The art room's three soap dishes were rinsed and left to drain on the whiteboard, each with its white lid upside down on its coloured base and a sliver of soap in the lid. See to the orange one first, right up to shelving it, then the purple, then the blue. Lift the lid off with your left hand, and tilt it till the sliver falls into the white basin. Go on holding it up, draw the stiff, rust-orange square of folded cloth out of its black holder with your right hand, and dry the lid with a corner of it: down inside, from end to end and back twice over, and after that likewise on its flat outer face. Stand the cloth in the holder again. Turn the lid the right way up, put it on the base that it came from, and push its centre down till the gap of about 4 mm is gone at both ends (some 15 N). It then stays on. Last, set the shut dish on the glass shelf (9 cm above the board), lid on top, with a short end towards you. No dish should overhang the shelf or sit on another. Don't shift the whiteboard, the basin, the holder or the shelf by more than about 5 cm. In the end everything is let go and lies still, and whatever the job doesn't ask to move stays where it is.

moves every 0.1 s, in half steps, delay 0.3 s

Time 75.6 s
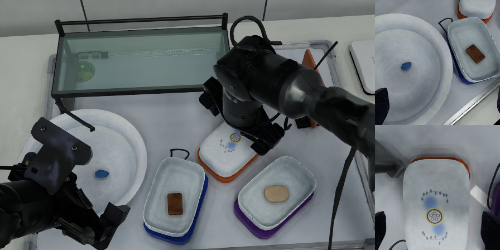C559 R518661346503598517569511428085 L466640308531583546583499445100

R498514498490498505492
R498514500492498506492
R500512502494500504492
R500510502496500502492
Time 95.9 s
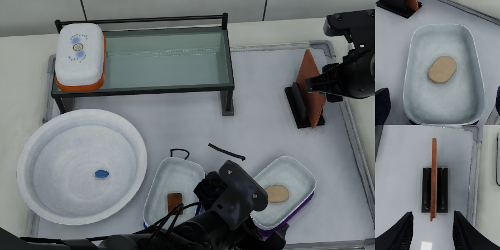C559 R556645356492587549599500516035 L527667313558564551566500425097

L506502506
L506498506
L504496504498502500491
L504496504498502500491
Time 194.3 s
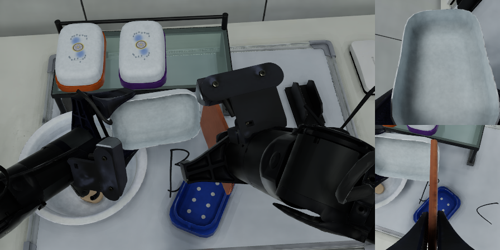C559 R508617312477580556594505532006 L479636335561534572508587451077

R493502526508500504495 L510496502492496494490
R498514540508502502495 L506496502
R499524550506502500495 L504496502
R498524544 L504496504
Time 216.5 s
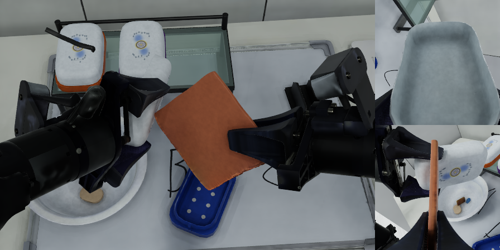C559 R510603309414540531548546575005 L487609320560548564530413538077

R507528562500506496495
R506518548502506498495
R506512538
R507502514
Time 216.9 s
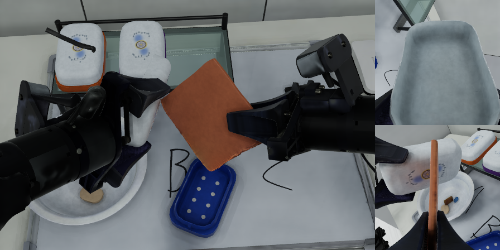C559 R510610320416544532552547572005 L487609319560548564530413538077

R506494496
R503484472502496502495
R502474452504494502495
R499470434504492502495
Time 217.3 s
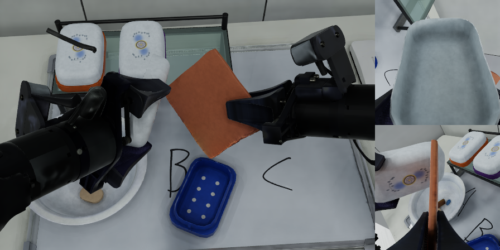C559 R511612324417544534553547571005 L487609319560548563530413538077

R496470420502488502495
R494474420502488502495
R494476422502488502495
R493484436500488500495
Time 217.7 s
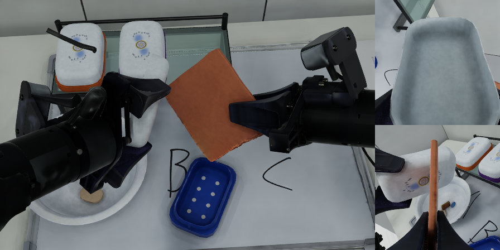C559 R511606317415541534551546572005 L487609319560548563530413538077

R495488450500490500495
R495498472500492500495
R499506488500494498495
R499516512498498498495
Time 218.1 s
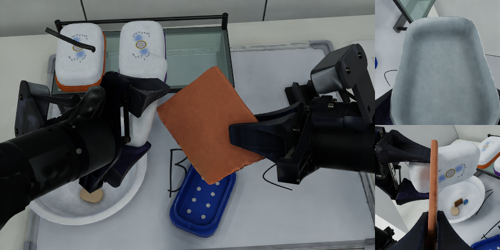C559 R510602309414539532548546574005 L487609320560548564530413538077

R500524530498500496495
R502532548496502496495
R503528552498504496495
R504522546
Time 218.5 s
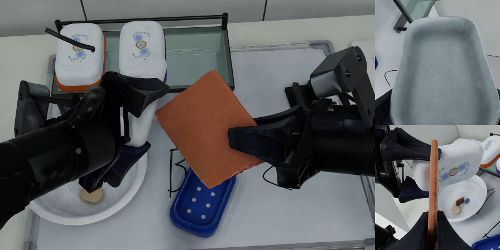C559 R510604310414540531549546574005 L487609320560548564530413538077

R504516538500504498495
R502512532
R503510528
R503506526502502498495
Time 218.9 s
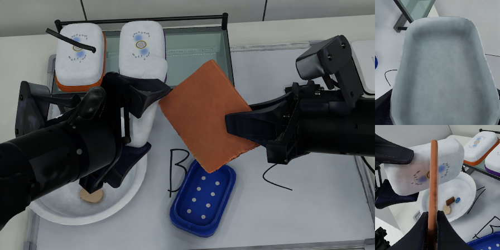C559 R510608318416543532551547572005 L487609319560548564530413538077

R503504522
R503502516
R503504516502502500495
R503504516
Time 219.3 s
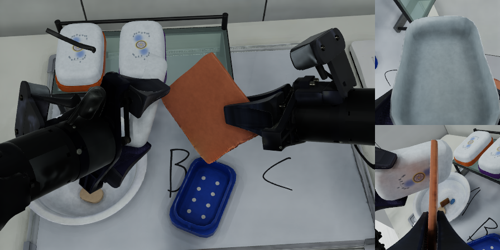C559 R510610322416544533552547571005 L487609319560548564530413538077

R503504518502504500495
R503502514
R503498510
R504498506
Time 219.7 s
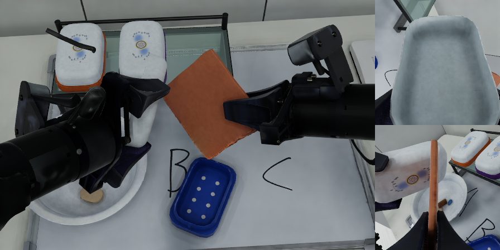C559 R510612324417544533553547571005 L487609319560548564530413538077

R504498504
R504496504
R504496504
R504498504
R502498504
R502498504
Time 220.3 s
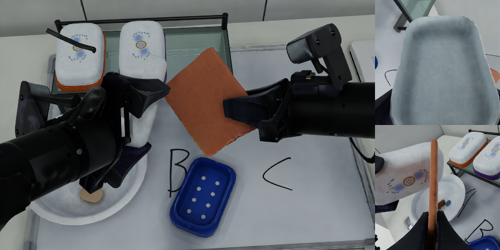C559 R510612324417544534553547571005 L487609319560548563530413538077

hold
hold
hold
R510502495
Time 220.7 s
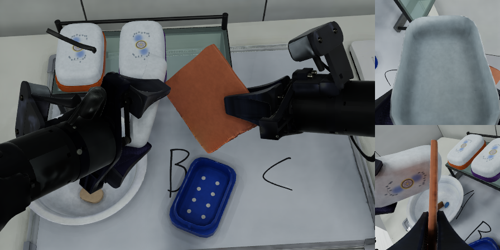C559 R510611325417544535554546570005 L487609319560548563530413538077

R518504493
R542516502496504492495 L500502502496498496490
R558530505493508486495 L500506502490498494490
R574550534487520471495 L500510502483496487490
R585566558484530459495 L498514504477494483490
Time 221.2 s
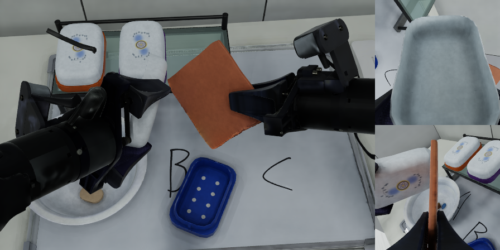C559 R513611327418543537556545570005 L488609319560548563530413539077

R592572583482538451495 L498516504475492479490
R599576599483544449495 L498516504473492475490
R601574603484546451495 L498520504473494475490
R601572601486544451495 L498522502473494475490
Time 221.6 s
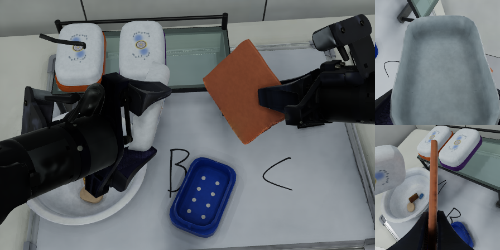C559 R525619335433560543571538559005 L488611319564550559520415549077

R595564593490540455495 L500522502477494475490
R588558587492538460495 L500518502479494477490
R574546572496532466495 L500516502483496479490
R565538561497528472495 L500514500485496483490
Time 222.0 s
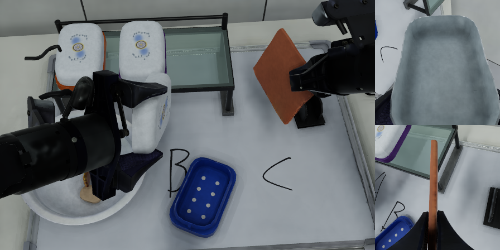C559 R540631351462578549591521537005 L489614320569548555505421561077

R550534545499522478495 L498512498489498487490
R540532536501518482495 L498510498491498490490
R527544523501512488495 L498506500494500494490
R515556517502506492495 L498506498
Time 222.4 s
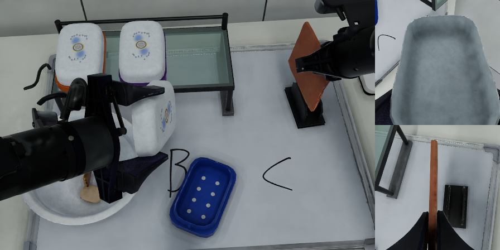C559 R550638361483585551597506522005 L489615320572545554495426568077

R507570510502502494495 L498504498
R506582502 L498504498
R506576498 L498504498
R504566498 L498504498
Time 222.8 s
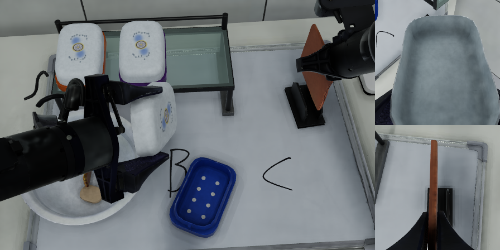C559 R553646365489585552599502517005 L489616321572544554492428569077

R504546498
R504532498
R504518498
R504510496
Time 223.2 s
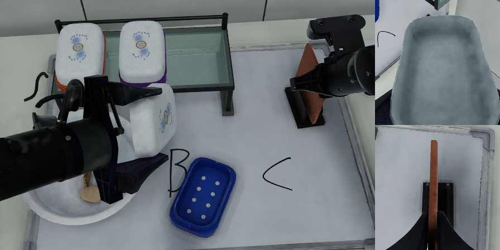C559 R553657365490585551599501517005 L489616320573544553493428569077

R504508496
R504508494
R504508494
R504508494
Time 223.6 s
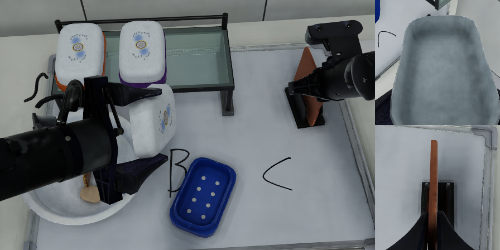C559 R553658365490585552599501517005 L489616320573544553493428569077

R502506496
hold
hold
hold
hold
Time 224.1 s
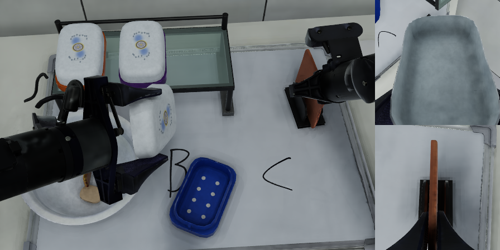C559 R554659365491585552599500517005 L489616320573544553493428569077

R500500498500500500525
R500500498500500500525
R500500500500500500518
hold
hold
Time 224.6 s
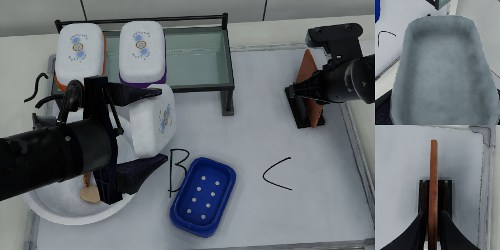C559 R554659365491585552599500517027 L489616320573544553493428569077

hold
hold
R500480494500500500540
R503462488500500500540
R491432472496506510540
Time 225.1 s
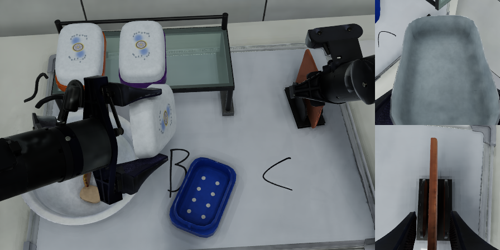C559 R554659365491585552599500517029 L489616320573544553493428569077

R480410457493512520537
R447408441484524541524
R419418432477532559509
R400430425470538571500
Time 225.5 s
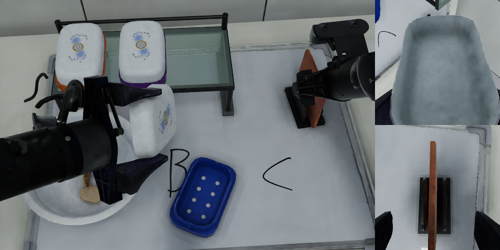C559 R554652361490585551599503514090 L489616320573544553493428569077

R392436422468538577500
R390440424466538576500
R390442424466536576500
R390450422462534576500
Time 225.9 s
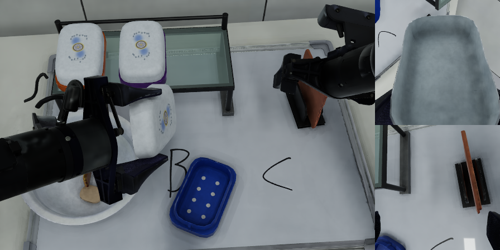C559 R540639351471585545593536492099 L489616320573544553493428569077

R392450422460534574500
R393450429462532572500
R399448435462532570500
R411450443467530564500
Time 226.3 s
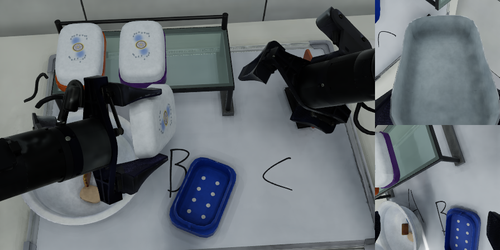C559 R523631340446575538567566466099 L489616320573544553493428569077

R419452448469528559500
R432458457472524549500
R442462463474522543500
R449472473478518535500
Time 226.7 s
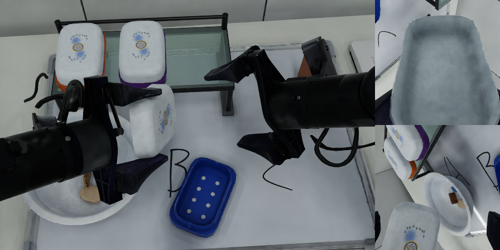C559 R507624330429560537534575443099 L489616320573544553493428569077

R453480480483514529500
R450496496489508519500
R445512509493504512500
R445524517496502506500
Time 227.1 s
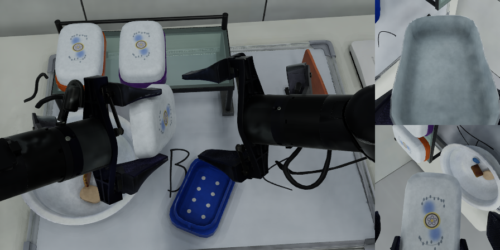C559 R498619325422550538513572432099 L489616320573544553493428569077

R445522523
R457512518
R469504512
R482498507
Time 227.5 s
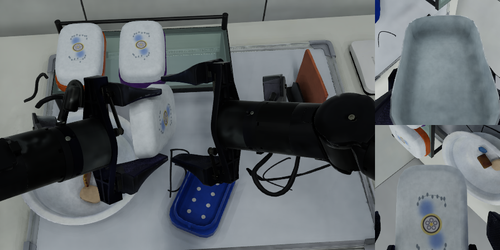C559 R490623327421548539508570429099 L489616320573544553493428569077

R488494503
R492494502502498502495
R492494500502498502495
R492492500502498502492
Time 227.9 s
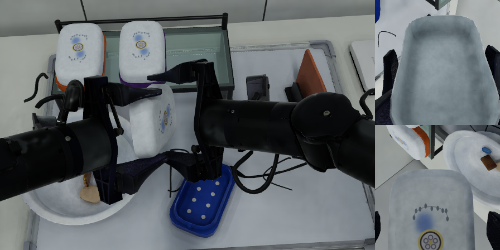C559 R487625329421548539508570429099 L489616320573544553493428569077

R492494500500498504492
R494494500500498502492
R496496500500498502492
R498498500500500500492
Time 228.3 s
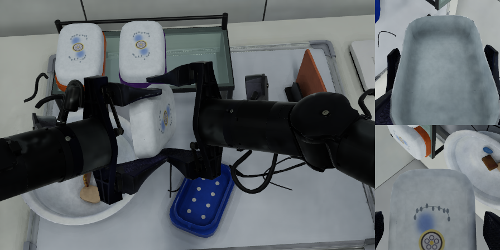C559 R487625329421547539507571430089 L489616320573544553493428569077

R500500498500500500492
R500500498500500500492
R500498500500500500492
R502498500500500500492
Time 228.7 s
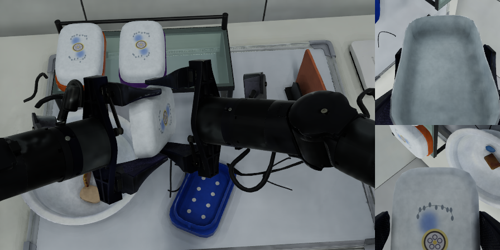C559 R486624329421547539507571430078 L488616321572544553493428569077

R502498500500500500495
R500498500500500500495
R500498498500500502506
hold
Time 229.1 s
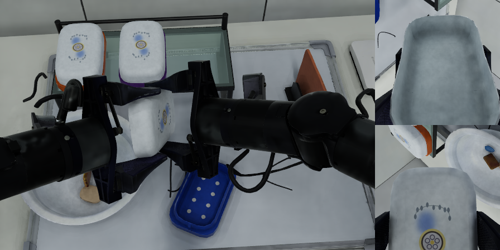C559 R486625329421547539507571430076 L488616321572544553493428569077

hold
hold
L500500500500500500525
L500500500500500500525
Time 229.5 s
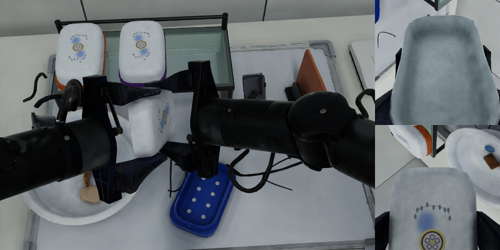C559 R486625329421547539507571430076 L488616321572544553493428569077

L500500500500500500516
hold
hold
hold
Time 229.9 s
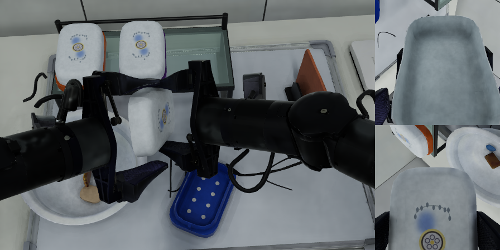C559 R486624329421546539507571430076 L488616321572544553493428569100

hold
L486494493
L473488487
R502510498500496492500 L451488474506506508500
R506518498503492486500 L434488465513512519500
R514540499503484470500 L434508461524524539500
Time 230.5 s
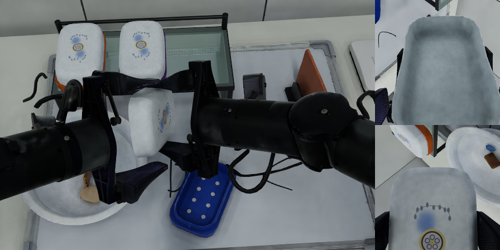C559 R486624329421546539507571430076 L487616320572544553493429570100

R520556501506480458500 L440526461531534556500
R528570505507478448500 L444540465537542568500
R532578506507478442500 L441546469538544572500
R534580508507478440500 L441546471538546574500
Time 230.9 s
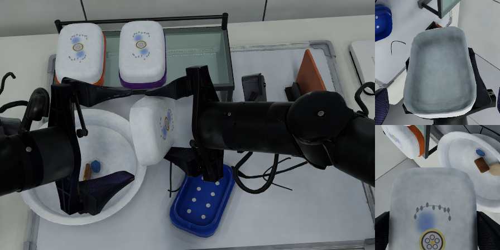C559 R488629327424555534521570432076 L477617315570551550511423563100

R536578508507478438500 L439544473540546574500
R534576508507480436500 L437542475538548572500
R534574506507480434500 L437540475538548572500
R534572506509482434500 L437538475537548570500
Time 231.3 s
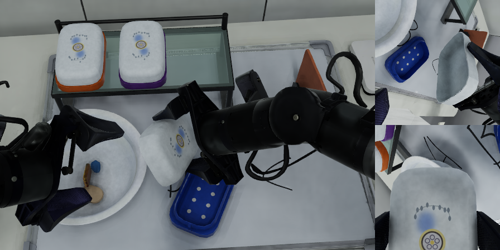C559 R493641327441577526551560439076 L468625310559568544555427539100

R534570506509484436500 L437538479535548570500
R532564508511486438500 L443534479533548566500
R530560507511488442500 L447532481531546562500
R526552509511490448500 L451526486527542553500
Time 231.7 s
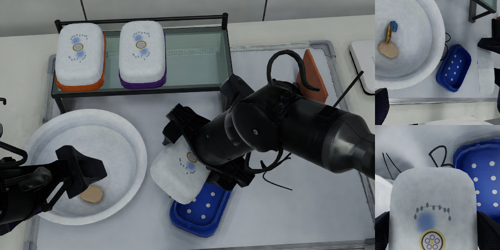C559 R499653326469592522577538448076 L458632306542579545586450509100

R524546509510490452500 L456520490526538549500
R518536509510492460500 L466512494524532539500
R516530509510494466500 L470508498524528533500
R512522509507496474500 L478502503519520525500
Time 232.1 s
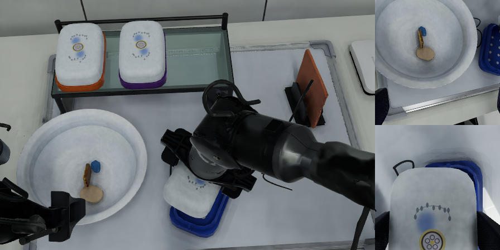C559 R503662325496597525589515457076 L450638301527585546596479481100

R507516510507498480500 L486498503517516519500
R503508510507498488500 L494494506514510509500
R501504510504500494500 L498492506510506502500
R499502510 L502490508508502500500
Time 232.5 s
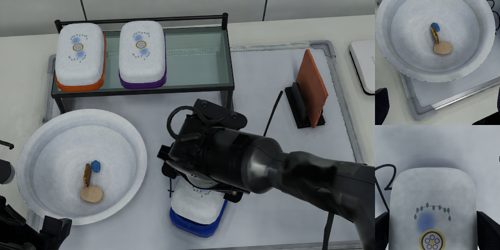C559 R506667325510596527592502461076 L445641300519585549595497468100

R499502510 L504490508508502498500
R498502510 L504490508506500498500
R498502508 L504490508506500498500
R500502508 L502490506
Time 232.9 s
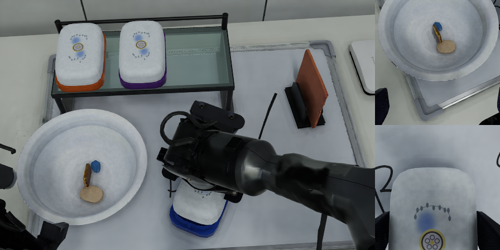C559 R506667325511595528592501461076 L445641300518585550594499466100

R500500506 L502492504
R500500504 L502494502
L502496502
hold
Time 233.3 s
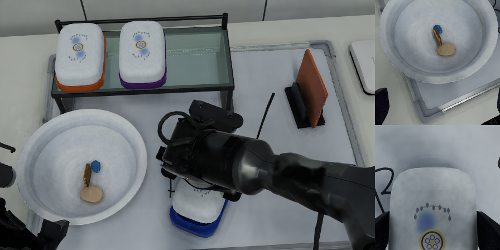C559 R506667326512595529592500461076 L445640301519584551594499466100

hold
R500504498
R500510498
R500516498502502500500
